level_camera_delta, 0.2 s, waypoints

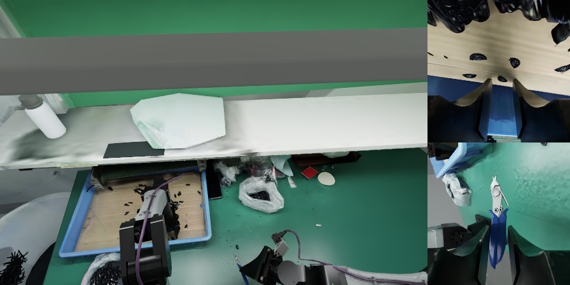R 107 769 137, -72 53 45, 55 83 -12, 23. L -167 835 263, 4 99 -11, 92 1 40, 26. Camera 866, 0 73 68, 100 0 0

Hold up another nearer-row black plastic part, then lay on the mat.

R500500500500500500477 L500504500500500500501
